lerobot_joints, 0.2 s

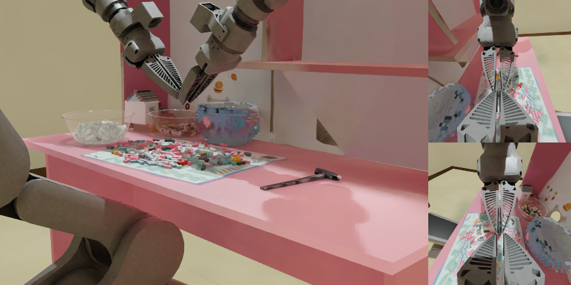R joints 10 -64 -115 -101 47 -1 51, 476 -63 136, -2 71 -70, 99 14 10, 16. L joints -8 61 109 -122 -61 26 -20, 470 -38 146, 16 -70 -70, -99 -13 -10, 6. Camera -276 -986 258, 66 73 -19, 74 -67 0
{"right_j1.pos": 9.8, "right_j2.pos": -64.3, "right_j3.pos": -114.6, "right_j4.pos": -101.1, "right_j5.pos": 46.7, "right_j6.pos": -0.7, "right_j7.pos": 50.8, "right_grip.pos": 13, "left_j1.pos": -8.1, "left_j2.pos": 60.8, "left_j3.pos": 108.7, "left_j4.pos": -121.8, "left_j5.pos": -61.5, "left_j6.pos": 25.7, "left_j7.pos": -20.4, "left_grip.pos": 5}

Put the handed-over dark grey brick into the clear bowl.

{"right_j1.pos": 9.8, "right_j2.pos": -64.3, "right_j3.pos": -114.7, "right_j4.pos": -101.2, "right_j5.pos": 46.7, "right_j6.pos": -0.7, "right_j7.pos": 50.8, "right_grip.pos": 17, "left_j1.pos": -8.1, "left_j2.pos": 60.9, "left_j3.pos": 108.6, "left_j4.pos": -121.7, "left_j5.pos": -61.5, "left_j6.pos": 25.5, "left_j7.pos": -20.5, "left_grip.pos": 1}
